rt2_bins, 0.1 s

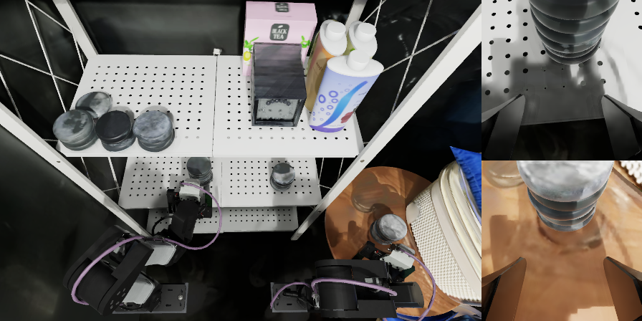R 119 -465 33, 79 -48 -39, -52 -85 -1, 87. L 306 126 37, 91 -5 -42, -7 -100 -4, 87. Camera -32 -14 926, 48 -2 -88, -1 -100 2

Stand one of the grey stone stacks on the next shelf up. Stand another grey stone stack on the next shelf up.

0 128 128 128 128 128 128 0 129 127 126 129 129 128 0
